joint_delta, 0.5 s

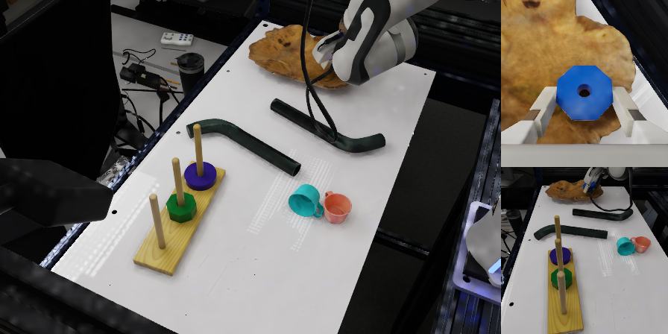R joints -3 30 -30 -135 9 189 47, 484 -388 60, 26 -43 -86, -61 -77 20, 71. Camera 229 709 870, 28 -60 -75, -90 -43 0

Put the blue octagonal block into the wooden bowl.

R502499498502500496500509
